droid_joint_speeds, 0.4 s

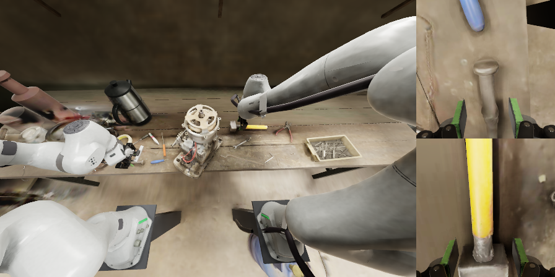R joints -17 24 26 -126 -18 145 115, 539 -254 45, -2 -1 -100, -100 3 2, 68. L joints -28 -11 47 -171 31 162 87, 305 409 45, 1 1 -100, -99 12 0, 54. Camera 68 -19 697, 49 -1 -87, -3 -100 0

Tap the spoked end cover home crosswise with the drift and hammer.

[0.05, 0.07, -0.05, 0.01, -0.04, 0.06, 0.03, 0.22, -0.16, 0.19, 0.07, -0.01, -0.29, 0.18, 0.18, 0.38]
